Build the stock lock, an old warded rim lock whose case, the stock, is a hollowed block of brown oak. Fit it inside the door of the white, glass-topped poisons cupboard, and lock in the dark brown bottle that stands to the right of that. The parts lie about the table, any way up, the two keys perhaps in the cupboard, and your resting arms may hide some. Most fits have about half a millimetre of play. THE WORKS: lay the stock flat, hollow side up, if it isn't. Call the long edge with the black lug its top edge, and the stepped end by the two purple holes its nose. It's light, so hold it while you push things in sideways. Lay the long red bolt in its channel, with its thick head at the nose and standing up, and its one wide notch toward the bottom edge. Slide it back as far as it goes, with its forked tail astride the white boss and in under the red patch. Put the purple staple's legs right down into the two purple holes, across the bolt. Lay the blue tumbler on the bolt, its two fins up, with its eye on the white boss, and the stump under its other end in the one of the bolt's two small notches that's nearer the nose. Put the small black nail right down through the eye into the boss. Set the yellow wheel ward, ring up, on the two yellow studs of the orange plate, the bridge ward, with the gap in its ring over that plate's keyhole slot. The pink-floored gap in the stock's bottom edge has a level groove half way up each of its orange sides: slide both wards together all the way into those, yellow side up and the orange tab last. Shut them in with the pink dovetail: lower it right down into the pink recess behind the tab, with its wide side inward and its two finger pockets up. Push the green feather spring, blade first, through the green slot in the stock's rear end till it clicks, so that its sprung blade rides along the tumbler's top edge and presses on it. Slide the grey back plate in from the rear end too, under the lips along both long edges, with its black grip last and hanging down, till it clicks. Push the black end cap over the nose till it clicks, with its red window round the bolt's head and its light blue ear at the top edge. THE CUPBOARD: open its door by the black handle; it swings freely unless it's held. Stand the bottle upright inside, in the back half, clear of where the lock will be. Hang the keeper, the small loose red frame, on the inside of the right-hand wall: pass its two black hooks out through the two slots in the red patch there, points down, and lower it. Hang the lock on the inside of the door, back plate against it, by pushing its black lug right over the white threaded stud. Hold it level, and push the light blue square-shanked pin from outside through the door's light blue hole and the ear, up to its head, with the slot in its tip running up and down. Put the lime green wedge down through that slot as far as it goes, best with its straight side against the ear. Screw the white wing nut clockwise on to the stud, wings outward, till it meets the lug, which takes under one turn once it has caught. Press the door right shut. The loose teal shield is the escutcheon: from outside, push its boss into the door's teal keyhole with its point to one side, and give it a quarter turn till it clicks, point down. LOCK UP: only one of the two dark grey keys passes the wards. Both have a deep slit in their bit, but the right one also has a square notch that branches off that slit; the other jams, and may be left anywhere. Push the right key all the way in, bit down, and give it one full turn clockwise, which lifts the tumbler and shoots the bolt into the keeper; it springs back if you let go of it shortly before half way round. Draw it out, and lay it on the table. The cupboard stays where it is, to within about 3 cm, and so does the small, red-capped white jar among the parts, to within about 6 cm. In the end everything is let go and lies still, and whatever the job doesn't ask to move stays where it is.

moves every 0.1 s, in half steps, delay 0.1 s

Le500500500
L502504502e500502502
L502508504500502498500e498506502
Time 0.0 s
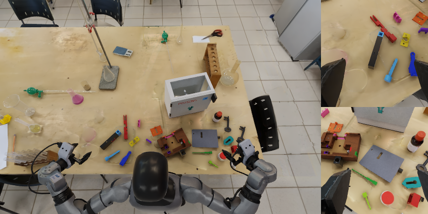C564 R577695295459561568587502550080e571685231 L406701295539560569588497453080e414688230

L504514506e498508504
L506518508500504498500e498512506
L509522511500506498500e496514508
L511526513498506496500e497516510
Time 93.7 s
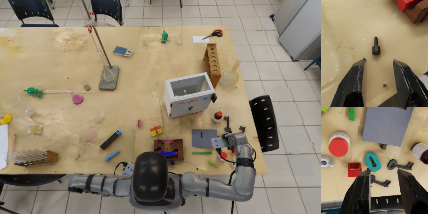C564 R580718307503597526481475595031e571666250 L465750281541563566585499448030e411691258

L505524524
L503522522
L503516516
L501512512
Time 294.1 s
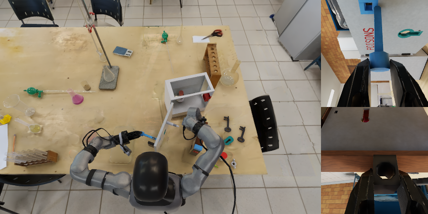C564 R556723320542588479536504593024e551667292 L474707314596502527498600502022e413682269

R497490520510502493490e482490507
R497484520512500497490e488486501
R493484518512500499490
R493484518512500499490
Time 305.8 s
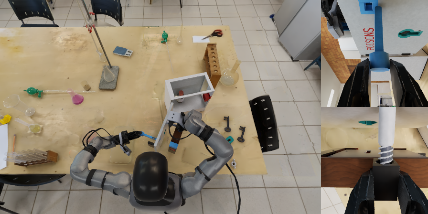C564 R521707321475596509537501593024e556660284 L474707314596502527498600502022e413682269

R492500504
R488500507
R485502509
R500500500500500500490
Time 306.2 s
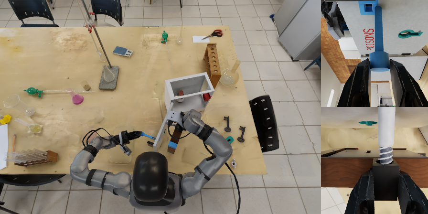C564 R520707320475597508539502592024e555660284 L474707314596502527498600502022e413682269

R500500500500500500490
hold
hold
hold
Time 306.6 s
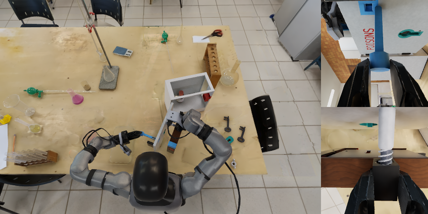C564 R520707321475596508539502592024e555659285 L474707314596502527498600502022e413682269

hold
R502502500
R504502500502502498490
R502500500
R498500500
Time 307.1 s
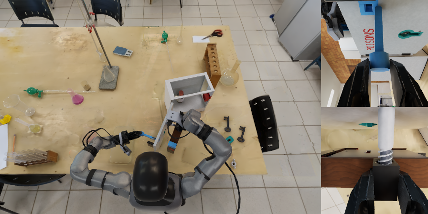C564 R520707321475597509539502592024e555659285 L474707314596502527498600502022e413682269

R498500500
R498502500
R498500502
hold
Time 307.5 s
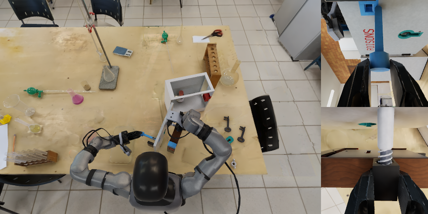C564 R520707321476597509540501592024e555659285 L474707314596502527498600502022e413682269

hold
R500498500e496488494
R500500500e496488494
R498500498
R500504498
hold
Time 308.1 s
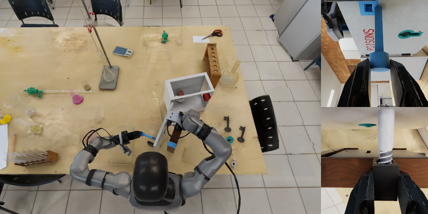C564 R519707321476597510539500592024e554658284 L474707314596502527498600502022e413682269

R502502500
R502502502
R502500502
R502498502
R502500500
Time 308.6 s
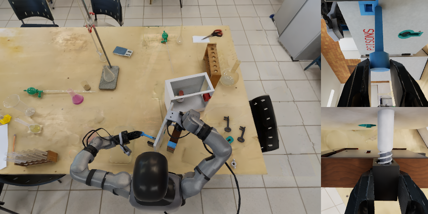C564 R519707321476597509539501592024e554658284 L474707314596502527498600502022e413682269

hold
R500502500
hold
hold
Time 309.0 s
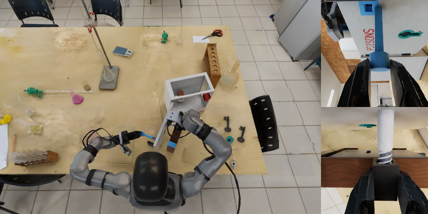C564 R519707321476597509539501592024e554658284 L474707314596502527498600502022e413682269

hold
hold
hold
R496500502
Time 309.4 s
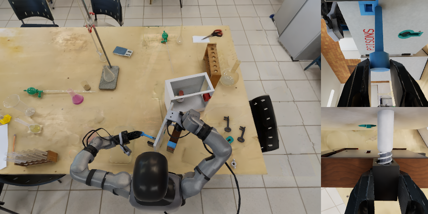C564 R519707321476597509540501592024e554658284 L474707314596502527498600502022e413682269

R492500502
R488500505
R488500505
R488500507
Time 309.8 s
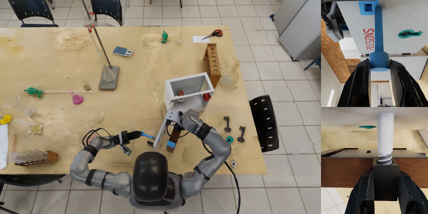C564 R518707321476597509540501592024e553658285 L474707314596502527498600502022e413682269

R486500505
R486500507
R484500507
R486500507
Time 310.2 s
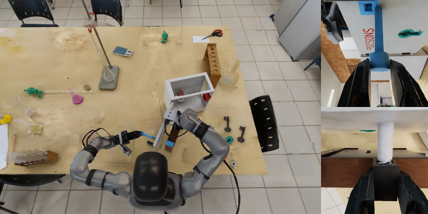C564 R517707322476597509540501592024e552658286 L474707314596502527498600502022e413682269

R488500507
R486500507
R500500500
R500500500500500500490
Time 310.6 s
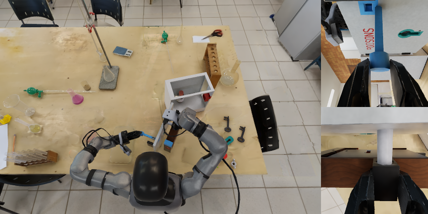C564 R516707322477597509541502591024e551657287 L474707314596502527497600502022e413682269

hold
hold
hold
hold
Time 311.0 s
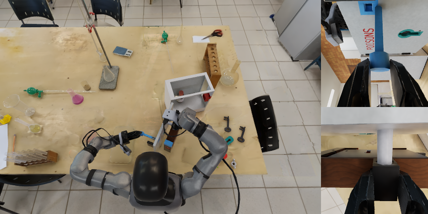C564 R516707322477597509541501591024e551657287 L474707314596502527498600502022e413682269

R498498500502498500490
R500496500502496500490
R498496500
R496496500
R496496500
R496496500
R496496502
R496496502
R498496502
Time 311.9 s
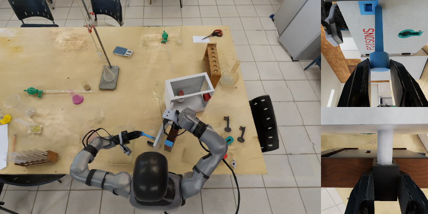C564 R516707323477597509539501592024e550657287 L474707314596502527498600502022e413682269

hold
R502496500
R502496500e500488492
R502496500e500488492
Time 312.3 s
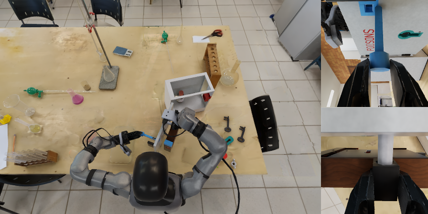C564 R515706323477597509538500592024e550657287 L474707314596502526498600502022e413682269

R500496500
R500496498
R500496498
R500498498
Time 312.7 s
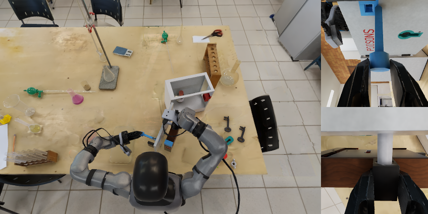C564 R515706323478597509539500592024e550656286 L474707314596502526498600501022e413682269

R498500498
hold
R498500500
R500500500
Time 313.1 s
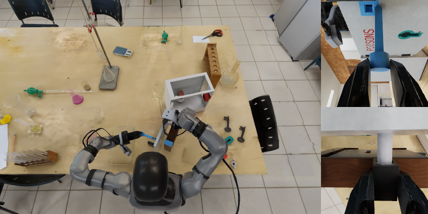C564 R515706323478597510539500592024e550656286 L474707314596502526498600501022e413682269

R500500502
hold
R500498502
R500498502
R500496500
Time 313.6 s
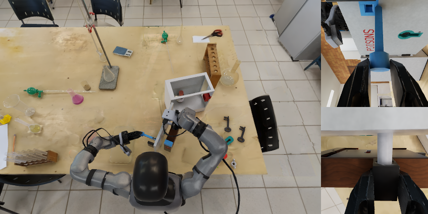C564 R515706323477597509539501592024e550656286 L474707314596502526498600501022e413682269

R498496500
R498494498
R498496496
R498498496
R496498496
